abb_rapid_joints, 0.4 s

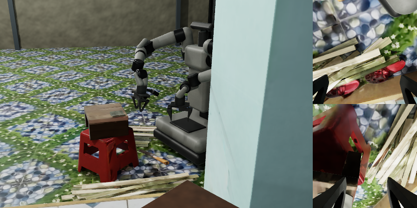R joints -71 20 -69 -83 -33 -31 -75, 469 35 410, 16 -3 -99, 3 100 -3, 50. L joints -43 84 -62 -141 -30 6 -71, 301 191 359, 0 1 -100, -72 69 1, 89. Camera 1286 1455 1032, -52 -78 -34, -84 55 0
T_ROB_R: MoveAbsJ [-70.9,19.6,-68.6,-83.1,-32.6,-31.4,-74.6], vmax, fine, tool0;
T_ROB_R: g_MoveTo 49.9;
T_ROB_L: MoveAbsJ [-42.9,84.4,-62.2,-141.5,-30.1,5.6,-70.6], vmax, fine, tool0;
T_ROB_L: g_MoveTo 89.4;

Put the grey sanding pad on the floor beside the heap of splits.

T_ROB_R: MoveAbsJ [-69.6,18.0,-64.5,-77.1,-35.5,-34.7,-74.3], vmax, fine, tool0;
T_ROB_R: g_MoveTo 50.3;
T_ROB_L: g_MoveTo 89.3;
